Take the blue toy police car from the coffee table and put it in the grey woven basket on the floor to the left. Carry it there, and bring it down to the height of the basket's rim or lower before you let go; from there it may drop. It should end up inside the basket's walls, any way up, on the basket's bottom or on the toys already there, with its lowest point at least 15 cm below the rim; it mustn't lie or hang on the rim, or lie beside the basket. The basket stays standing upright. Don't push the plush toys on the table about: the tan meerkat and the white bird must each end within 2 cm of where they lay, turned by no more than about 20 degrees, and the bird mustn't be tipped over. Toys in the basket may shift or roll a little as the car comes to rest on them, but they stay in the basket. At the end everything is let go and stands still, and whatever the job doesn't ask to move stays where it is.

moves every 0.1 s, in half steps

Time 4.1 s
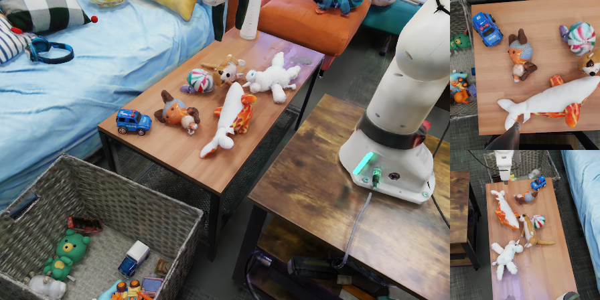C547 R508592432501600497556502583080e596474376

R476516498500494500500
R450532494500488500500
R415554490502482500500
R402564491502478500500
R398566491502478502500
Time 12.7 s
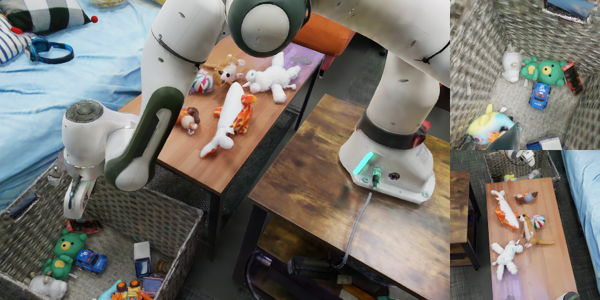C547 R420688363480598497501503600079e516550377

R526402504
R518436504
R514458501
R506488501
hold
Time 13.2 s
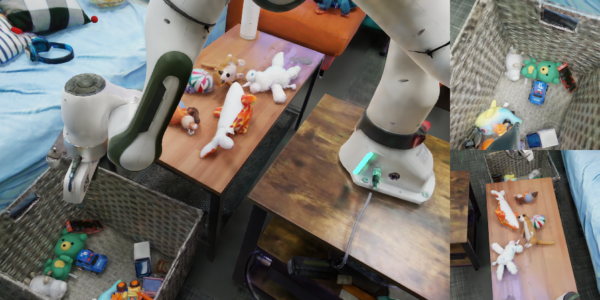C547 R424675363480598497501503600079e519535378

hold
hold
hold
hold
hold
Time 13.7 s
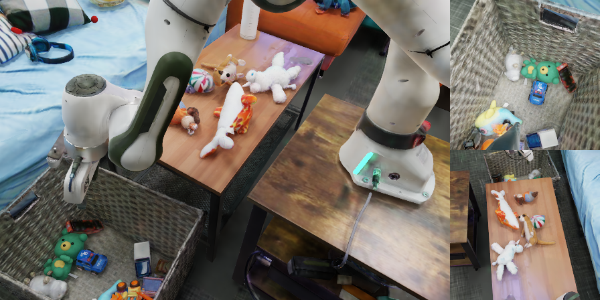C547 R423675363480598498501503600079e519535378

hold
hold
hold
hold
hold
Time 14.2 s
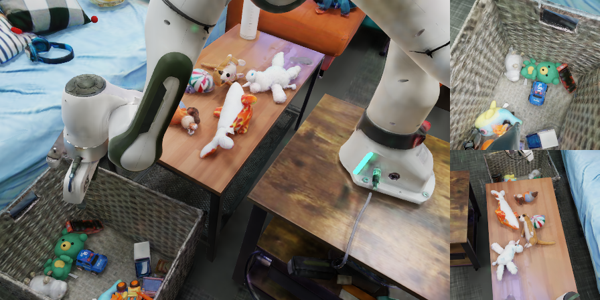C547 R423675363480598498501503600079e519535378

hold
hold
hold
hold
hold
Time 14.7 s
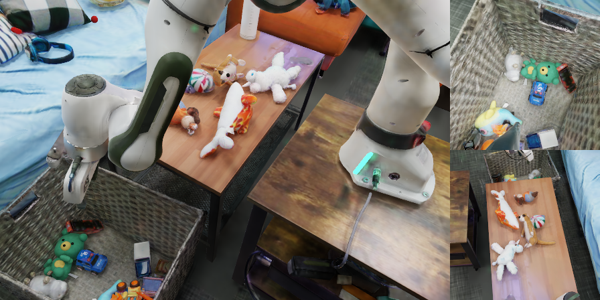C547 R423675363480598498501503600079e519535378

hold
hold
hold
hold
hold
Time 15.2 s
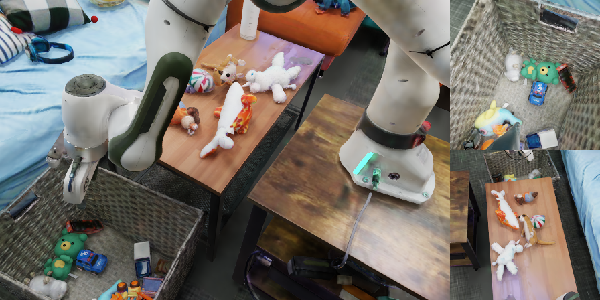C547 R423675363480598498501503600079e519535378

done
